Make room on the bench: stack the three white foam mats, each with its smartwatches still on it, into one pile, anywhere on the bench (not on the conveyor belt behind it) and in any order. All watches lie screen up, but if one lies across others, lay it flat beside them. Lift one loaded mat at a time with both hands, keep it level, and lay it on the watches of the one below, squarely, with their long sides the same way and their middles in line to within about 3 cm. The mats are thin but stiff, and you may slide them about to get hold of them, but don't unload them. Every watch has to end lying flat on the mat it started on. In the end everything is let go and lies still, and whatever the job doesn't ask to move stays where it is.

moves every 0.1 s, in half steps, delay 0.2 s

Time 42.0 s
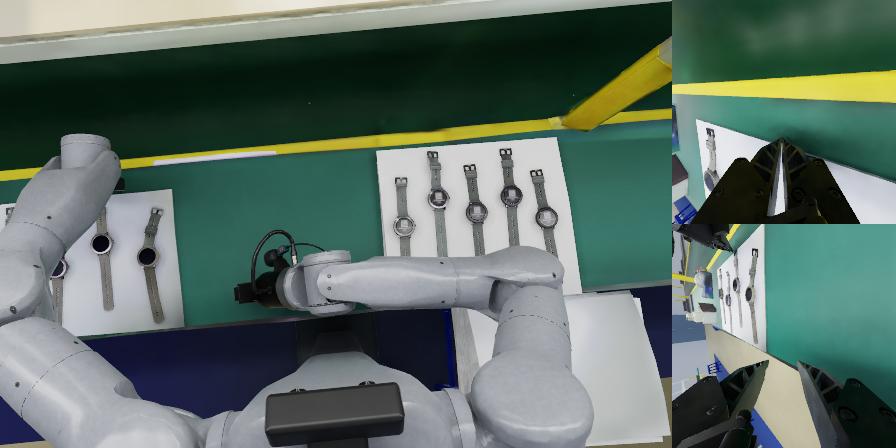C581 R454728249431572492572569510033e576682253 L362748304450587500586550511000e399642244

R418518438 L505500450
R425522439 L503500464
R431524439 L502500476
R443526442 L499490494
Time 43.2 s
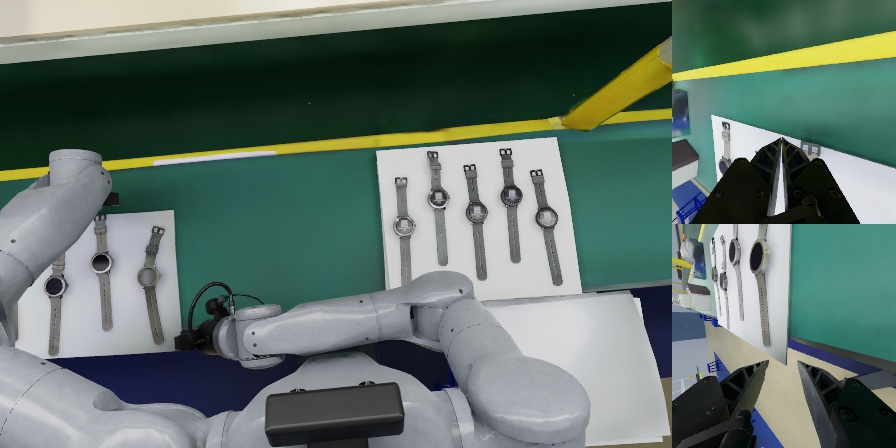C581 R426740227431572491571569511033e548691244 L364739295451587500586549511000e392634235

R498500496
hold
hold
hold
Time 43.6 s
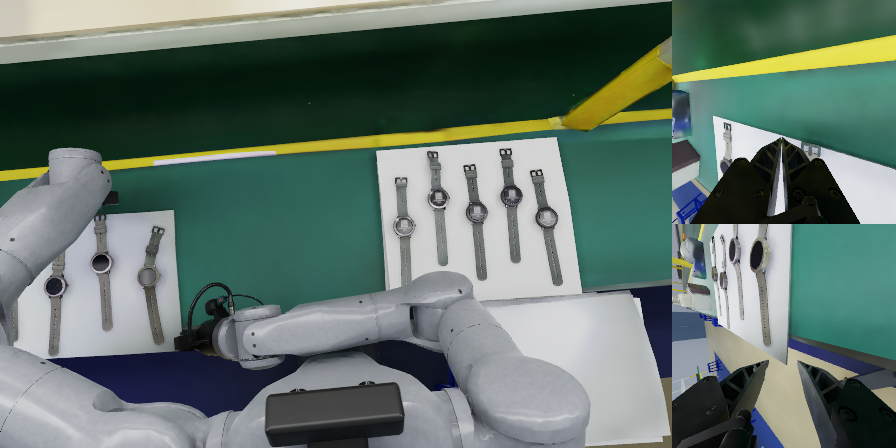C581 R426740227431572491571569511033e548691243 L364739296450587500586549511000e392633236

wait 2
R490508499
R480514498
R468524495
R460530494
R464530495
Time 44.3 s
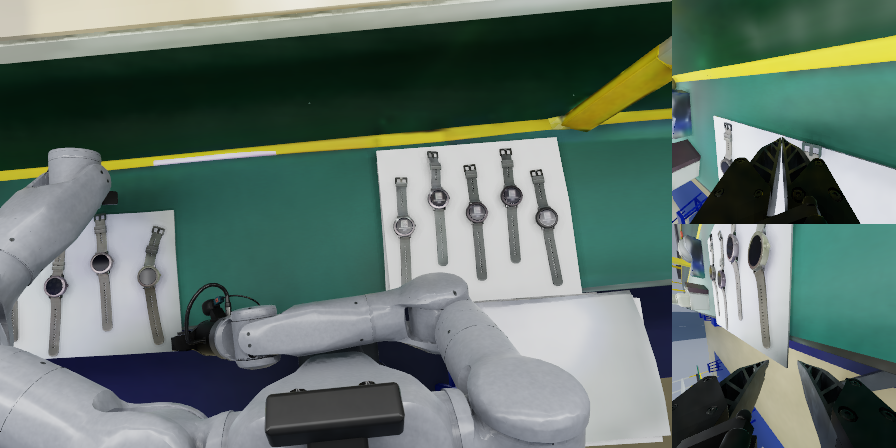C581 R423742227431572491571569510033e546691243 L364739296450587500586549511000e392633236

R480514496e478494502 Le500500500
R482514496
R482516502
R490510501e485494507 Le500500500
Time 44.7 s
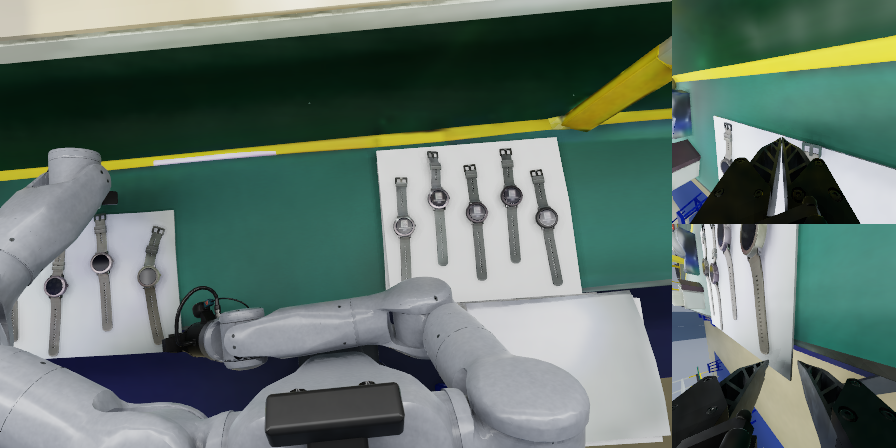C581 R417747225431572490571570510033e539691241 L364739296450587500586549511000e392633236

R492508501
R493506505500500500467
R498502504500502500467
R502502504500502498478
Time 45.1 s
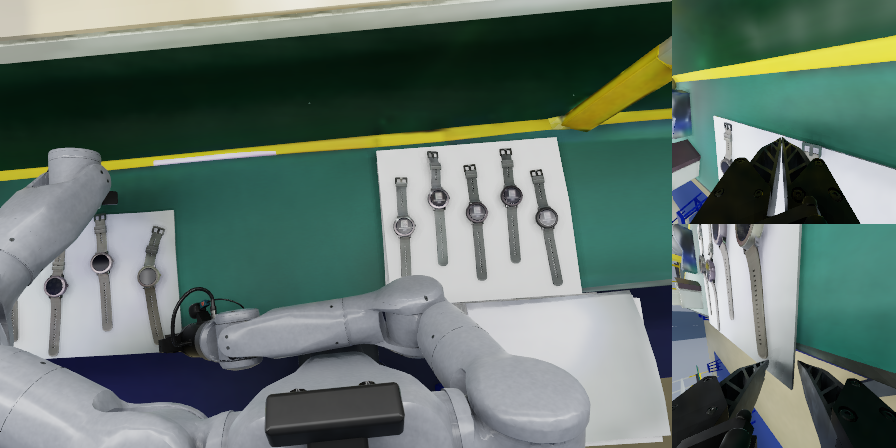C581 R415749225431572490571570510027e537690241 L364739296450587500586549511000e392633236

R502502504500500498478
R502502504500500500478
R502502504
R504502504
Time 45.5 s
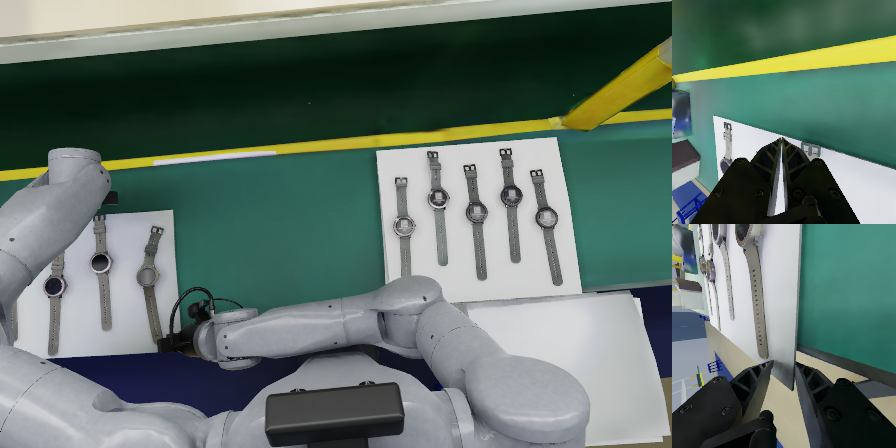C581 R414749225431572490571570510022e536690241 L364739296450587500586549511000e392633236

R504502504
R502502502
R502502502
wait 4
R506498501 L503490494
R512496501 L503480490
R528496503 L506468476503502492532
R542498504 L512460463505504484532
